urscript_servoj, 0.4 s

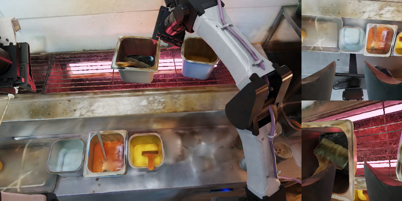R joints 26 128 139 -60 8 38, 496 -48 375, 64 16 -75, -14 -94 -32, 46. L joints 7 83 104 -84 1 2, 271 322 440, 46 3 -89, 8 -100 0, 46. Camera -63 19 850, 56 -3 -83, -5 -100 0
servoj([0.4582, 2.2339, 2.4281, -1.0492, 0.1386, 0.6680]) # right
rq_move(120) # right
servoj([0.1175, 1.4437, 1.8158, -1.4683, 0.0192, 0.0414]) # left
rq_move(119) # left

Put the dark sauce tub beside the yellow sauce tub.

servoj([0.4582, 2.2339, 2.4283, -1.0510, 0.1386, 0.6680]) # right
rq_move(119) # right
servoj([0.1791, 1.5087, 1.9503, -1.5356, 0.1073, 0.1499]) # left
rq_move(120) # left
